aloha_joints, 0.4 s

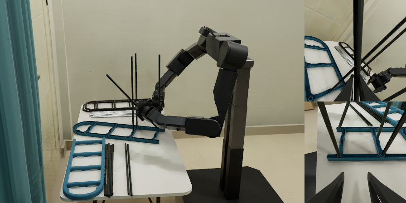R joints -29 57 73 -73 -27 34 -30, 338 -266 86, 30 84 -44, 94 -34 0, 40. L joints 17 -11 -24 78 65 -31 -29, 463 -6 236, 47 -88 0, -68 -36 64, 9. Camera 560 1785 917, -10 -93 -34, -99 10 0
[0.291, -0.199, -0.424, 1.364, 1.129, -0.548, -0.501, 0.09, -0.507, 0.996, 1.281, -1.266, -0.477, 0.599, -0.516, 0.40]

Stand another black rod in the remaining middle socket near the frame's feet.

[0.304, -0.198, -0.422, 1.328, 1.124, -0.558, -0.501, 0.00, -0.507, 0.996, 1.281, -1.266, -0.477, 0.599, -0.516, 0.40]
